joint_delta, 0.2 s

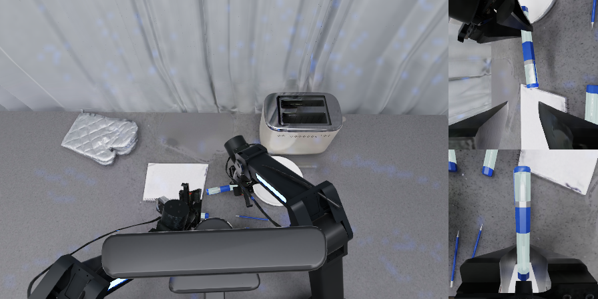R joints 24 120 83 -44 -4 106, 376 -67 85, 8 13 -99, 99 14 9, 17. L joints -33 93 28 30 -6 -106, 334 54 129, 72 -36 -60, -62 6 -78, 37. Camera 70 -19 929, 47 -1 -89, -6 -100 -2

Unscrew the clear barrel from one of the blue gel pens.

R504478488500504546483 L500500500500500500499
